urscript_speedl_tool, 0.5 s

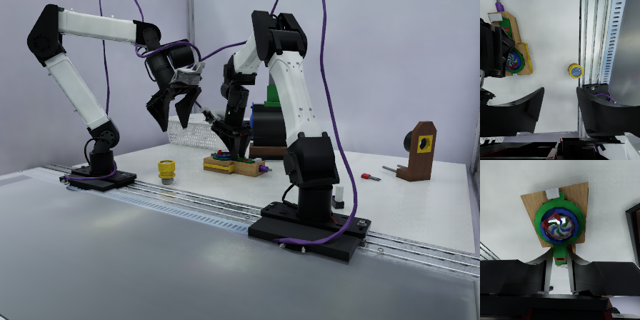R -9 229 1022, -18 97 18, 65 -2 76, 28. L -179 127 950, 41 86 -29, -58 0 -81, 72. Camera 284, 0 23 97, 100 0 0

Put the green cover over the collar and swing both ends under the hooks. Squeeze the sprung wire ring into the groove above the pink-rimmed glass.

speedl(in_tool([0.002, 0.010, -0.001, 0.06, 0.01, -0.22]), a=5) # right
rq_move(255) # right
speedl(in_tool([0.000, 0.000, 0.000, 0.00, 0.00, 0.00]), a=5) # left
rq_move(41) # left
